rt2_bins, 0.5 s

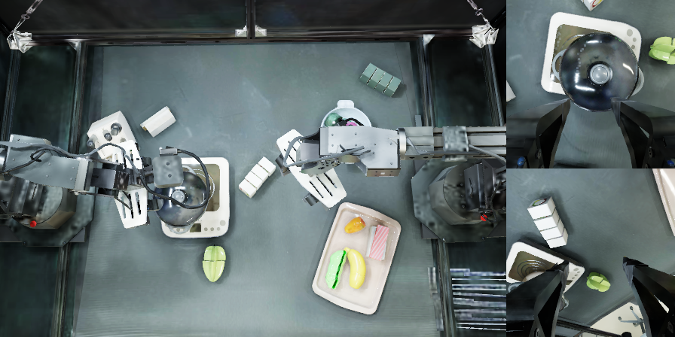R 3 -86 174, -8 12 -99, -81 -58 -1, 53. L -2 187 175, 7 -33 -94, -98 -18 -1, 41. Camera -155 -1 994, 23 0 -97, -1 -100 0

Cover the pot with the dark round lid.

0 128 128 128 128 128 128 32 130 151 142 128 128 128 81
